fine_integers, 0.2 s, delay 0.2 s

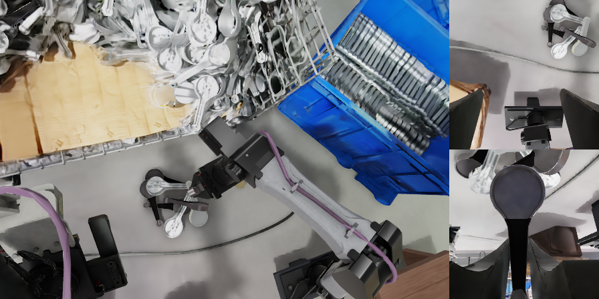R 321 47 192, -12 31 -94, -97 -25 4, 19. L 272 263 417, 46 0 -89, -1 -100 -1, 87. Camera 315 114 873, 12 -23 -97, -28 -94 19
32138,4700,19204,-23123,18097,4354,1923,27172,26270,41723,-30501,111,-7380,8700

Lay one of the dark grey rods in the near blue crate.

33107,-502,25152,-23681,16953,2068,0,27173,26268,41730,-30500,112,-7385,8700
